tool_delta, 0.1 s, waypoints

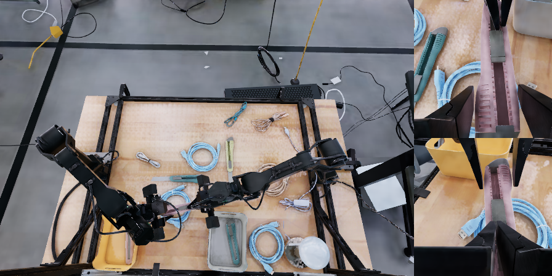R -55 912 143, -83 53 -19, -23 0 97, 0. L -131 918 134, 63 75 19, 24 4 -97, 35. Camera 1033, 0 91 41, 100 0 0

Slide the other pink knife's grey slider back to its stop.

R508500516500500501500 L501500499500501500465
